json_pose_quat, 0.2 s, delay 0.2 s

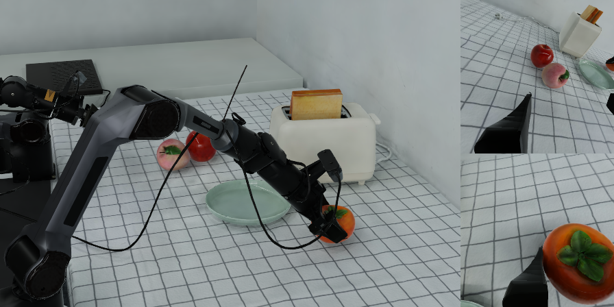R 543 -160 39, 68 -5 -73, -13 -99 -6, 76. L 168 276 118, 90 -11 -41, 3 -94 34, 100. Camera 57 -1194 679, 24 88 -40, 96 -26 0
{"right": {"position": [0.543, -0.160, 0.039], "rotation": [0.003, -0.929, 0.072, -0.364], "gripper": 0.076}, "left": {"position": [0.168, 0.276, 0.118], "rotation": [0.136, 0.833, 0.107, 0.525], "gripper": 0.100}}

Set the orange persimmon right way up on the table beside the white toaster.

{"right": {"rotation": [0.004, -0.928, 0.072, -0.364], "gripper": 0.099}, "left": {"position": [0.171, 0.277, 0.117], "rotation": [0.119, 0.856, 0.095, 0.493]}}
